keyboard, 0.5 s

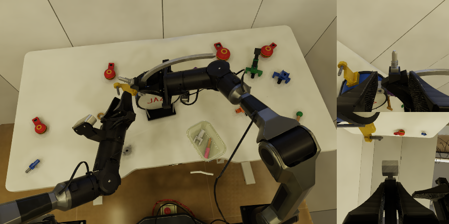R -75 621 376, -95 32 4, -1 10 -99, 15. L -127 579 312, 11 3 99, 66 -75 -5, 44. Camera 868, 0 90 43, 100 1 0

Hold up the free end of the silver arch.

R> x15 L> d6 f3 w28 i1 e1
